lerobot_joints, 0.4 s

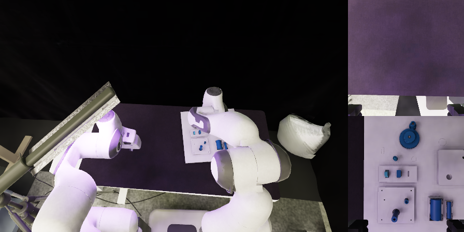R joints 3 7 3 -129 -1 136 46, 530 -195 208, 0 0 -100, 9 -100 0, 76. L joints -1 -39 0 -159 1 120 46, 328 243 305, 0 1 -100, -5 -100 -1, 78. Camera -102 -42 1215, 56 3 -83, 2 -100 -3
{"right_j1.pos": 2.7, "right_j2.pos": 6.6, "right_j3.pos": 3.4, "right_j4.pos": -129.5, "right_j5.pos": -0.6, "right_j6.pos": 136.4, "right_j7.pos": 46.4, "right_grip.pos": 97, "left_j1.pos": -0.9, "left_j2.pos": -38.9, "left_j3.pos": -0.4, "left_j4.pos": -158.6, "left_j5.pos": 0.7, "left_j6.pos": 119.6, "left_j7.pos": 45.9, "left_grip.pos": 100}

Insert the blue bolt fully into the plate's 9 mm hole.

{"done": true}
